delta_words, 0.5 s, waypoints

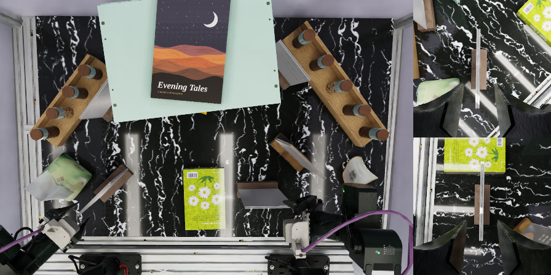R 205 770 -262, -77 64 -3, -4 0 100, 41. L -310 773 -262, 55 65 52, 70 -3 -71, 42. Camera 1006, 1 100 -10, 100 -1 0

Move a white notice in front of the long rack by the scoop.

R left 18 down 33 away 12 tipaway 1 cw 2 open 1 L right 0 tipaway 0 close 1
